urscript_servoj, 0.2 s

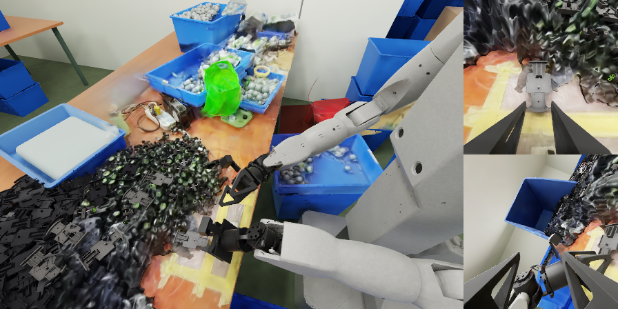R joints -15 -16 43 81 -87 -16 30, 557 149 171, 43 87 24, 42 4 -90, 72. L joints -4 6 -3 -95 7 40 -3, 608 233 29, 77 -1 -64, -1 -100 1, 43. Camera 480 431 676, 15 -65 -74, -97 -22 0
servoj([-0.2539, -0.2754, 0.7575, 1.4205, -1.5186, -0.2714, 0.5272]) # right
rq_move(52) # right
servoj([-0.0613, 0.1012, -0.0502, -1.6586, 0.1306, 0.7064, -0.0488]) # left
rq_move(133) # left

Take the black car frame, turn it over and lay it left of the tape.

rq_move(50) # right
servoj([-0.1266, 0.1096, -0.0217, -1.7580, 0.1682, 0.6715, -0.0020]) # left
rq_move(161) # left
